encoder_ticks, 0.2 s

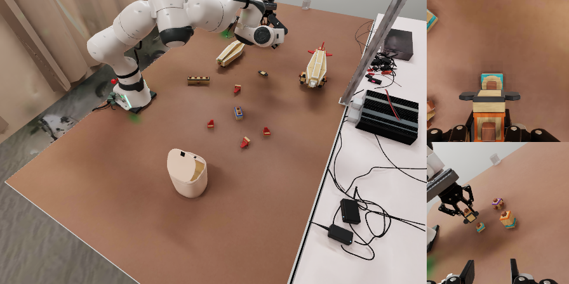R joints -4 56 59 -100 33 158 -69, 481 91 177, -16 86 -48, 87 -11 -48, 44. L joints -69 -14 63 -166 27 157 42, 328 441 69, -1 -6 -100, -96 -29 2, 32. Camera 861 -1146 848, -33 52 -78, 87 50 -3
1997,2687,2714,913,2424,3845,1265,44,1266,1883,2765,157,2356,3831,2530,32

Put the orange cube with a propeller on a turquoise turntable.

1997,2687,2714,913,2424,3845,1265,44,1211,1909,2765,177,2310,3828,2528,0
